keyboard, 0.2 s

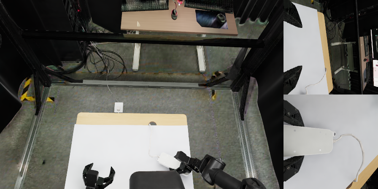R 212 1455 310, -52 82 24, 44 1 90, 69. L -189 1219 259, 13 56 82, 98 3 -17, 95. Camera 1494, 1 87 49, 100 -1 0

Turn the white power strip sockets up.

R> a9 r23 s1 k3 e4 j1 x42
